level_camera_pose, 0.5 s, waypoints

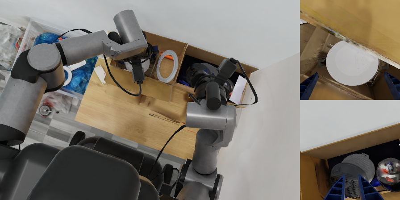R 209 971 155, 18 83 53, 83 15 -53, 19. L -39 1115 238, 3 100 -7, -98 1 -20, 101. Camera 1199, 1 100 7, 100 -1 0
R552743289518583553583515447019 L490779310503600493402501480101

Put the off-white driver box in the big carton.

R552743289518583553583515447020 L491756314521597509404522483101
